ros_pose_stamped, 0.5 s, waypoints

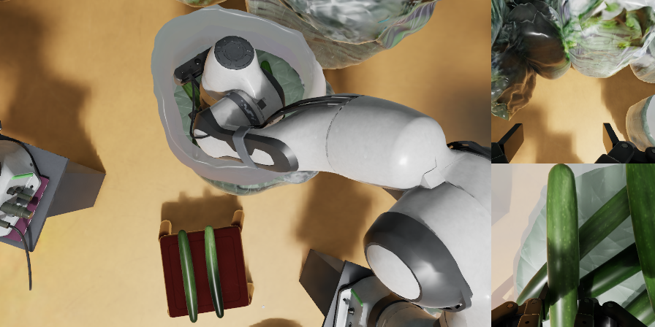R 306 74 458, -19 9 -98, 82 -53 -21, 32. L 350 536 888, 46 2 -89, 2 -100 -2, 88. Camera 169 -14 1431, 5 -4 -100, 35 -94 6
right_pose: {position: {x: 0.3061, y: 0.0741, z: 0.4581}, orientation: {x: -0.874, y: -0.475, z: 0.060, w: 0.085}}
right_gripper: {position: 0.0325}
left_pose: {position: {x: 0.3498, y: 0.5360, z: 0.8877}, orientation: {x: -0.972, y: -0.005, z: -0.236, w: 0.011}}
left_gripper: {position: 0.0884}

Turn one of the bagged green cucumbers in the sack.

right_pose: {position: {x: 0.3054, y: 0.0795, z: 0.4402}, orientation: {x: -0.881, y: -0.459, z: 0.065, w: 0.095}}
right_gripper: {position: 0.0003}
